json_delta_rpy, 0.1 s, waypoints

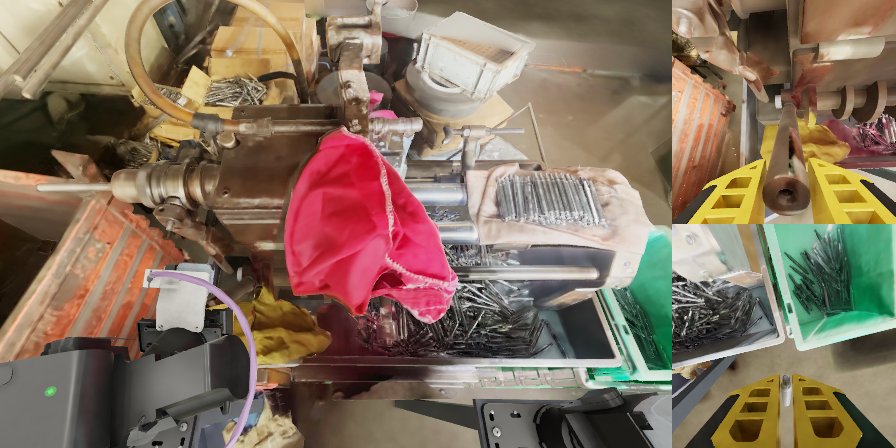R 138 -625 6, 18 -5 -98, -22 -97 1, 5. L 149 191 82, 67 3 -74, -2 -100 -6, 26. Camera 48 1 539, 48 1 -88, 1 -100 -1

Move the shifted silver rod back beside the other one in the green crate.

{"right": {"position": {"x": 35.4, "y": -82.8, "z": -45.1}, "rotation": {"roll": -2.8, "pitch": 17.9, "yaw": 16.3}, "grip": 0.00}, "left": {"position": {"x": 0.2, "y": -0.1, "z": -0.4}, "rotation": {"roll": -0.1, "pitch": -0.1, "yaw": 0.1}, "grip": 0.00}}
